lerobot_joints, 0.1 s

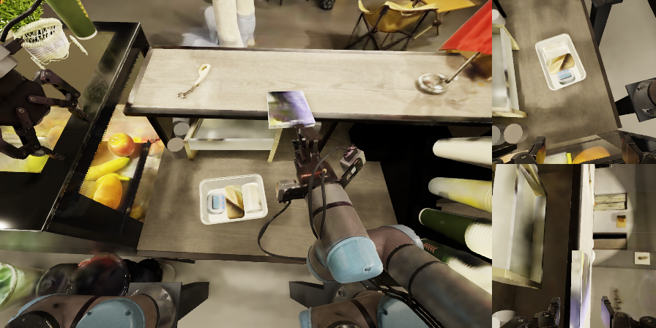R joints 100 -104 153 -216 -93 90, 409 -114 324, 97 11 -22, 22 4 97, 48. L joints 88 -107 92 -70 -107 -76, 339 346 418, -8 -28 -96, -96 27 0, 83. Camera 109 21 747, 46 -1 -89, -1 -100 0
{"right_j1.pos": 99.7, "right_j2.pos": -104.2, "right_j3.pos": 152.9, "right_j4.pos": -216.1, "right_j5.pos": -92.7, "right_j6.pos": 90.4, "right_grip.pos": 55, "left_j1.pos": 87.7, "left_j2.pos": -106.7, "left_j3.pos": 91.5, "left_j4.pos": -70.5, "left_j5.pos": -107.1, "left_j6.pos": -75.9, "left_grip.pos": 95}

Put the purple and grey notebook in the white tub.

{"right_j1.pos": 100.4, "right_j2.pos": -100.7, "right_j3.pos": 152.3, "right_j4.pos": -219.6, "right_j5.pos": -93.9, "right_j6.pos": 91.5, "right_grip.pos": 55, "left_j1.pos": 87.8, "left_j2.pos": -106.7, "left_j3.pos": 91.5, "left_j4.pos": -70.4, "left_j5.pos": -107.0, "left_j6.pos": -75.8, "left_grip.pos": 94}
